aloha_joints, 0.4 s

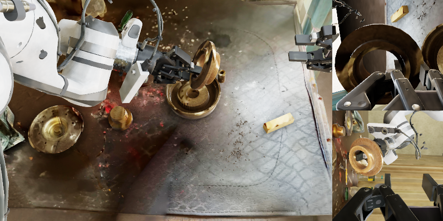R joints -50 22 31 -127 69 87 -58, 493 -195 270, 2 100 2, -4 -2 100, 52. L joints 8 21 -18 -126 -77 124 50, 523 26 144, 2 -88 -48, 1 48 -88, 32. Camera 2 -1 852, 50 11 -86, 6 -99 -10
[0.134, 0.359, -0.306, -2.206, -1.343, 2.165, 0.871, 0.36, -0.867, 0.383, 0.545, -2.212, 1.202, 1.516, -1.004, 0.59]

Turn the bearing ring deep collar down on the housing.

[0.012, 0.238, -0.271, -2.232, -1.009, 2.379, 0.509, 0.00, -0.870, 0.417, 0.513, -2.181, 1.138, 1.508, -0.973, 0.59]
